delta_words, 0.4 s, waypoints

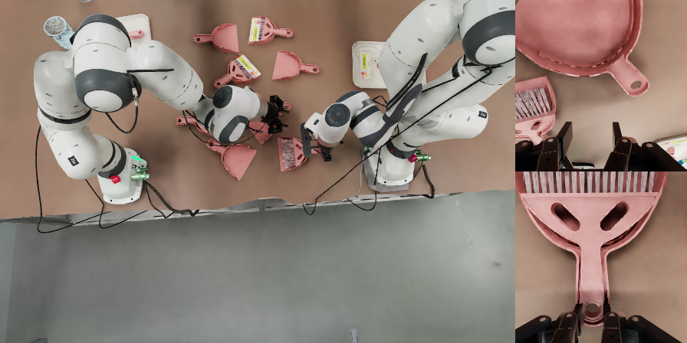R 252 1143 341, 9 100 1, -9 0 100, 24. L 97 1074 444, 59 80 13, 5 -20 98, 49. Camera 1161, -1 98 22, 100 1 0

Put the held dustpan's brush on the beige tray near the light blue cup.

R right 0 close 24 L right 55 down 8 near 112 tipnear 12 ccw 8 tipright 8 open 1
